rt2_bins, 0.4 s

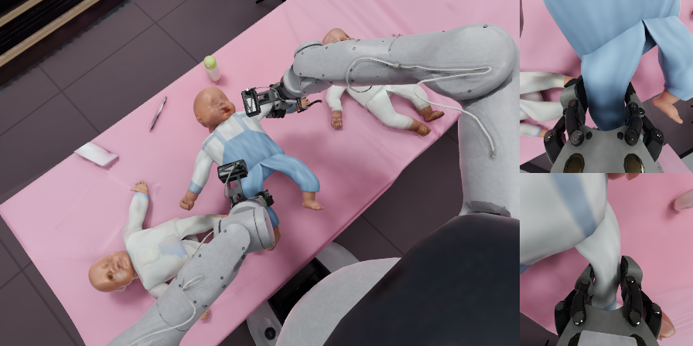R 544 -240 139, 28 32 -91, 90 -41 14, 42. L 347 -37 173, 31 -30 -90, -38 -91 18, 63. Camera 239 29 924, 20 -15 -97, -62 -79 0

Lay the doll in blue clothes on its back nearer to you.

0 131 102 112 127 126 134 255 126 98 109 125 125 133 207
